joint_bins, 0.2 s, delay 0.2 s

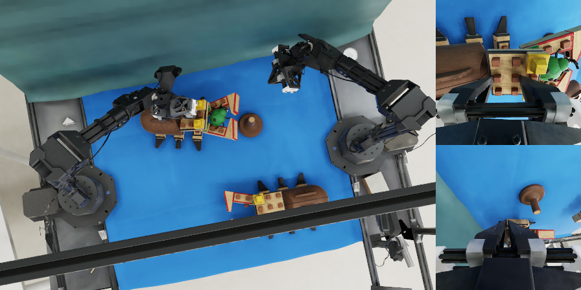R joints -61 -6 30 35 57 112, 243 -204 152, -9 50 -86, -99 0 11, 0. L joints 37 8 21 -30 47 -21, 191 86 115, -10 -43 -90, -22 -87 44, 45. Camera -193 47 1399, 20 -3 -98, -18 -98 0

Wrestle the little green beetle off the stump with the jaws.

128 128 128 128 128 128 0 130 126 130 127 129 131 0
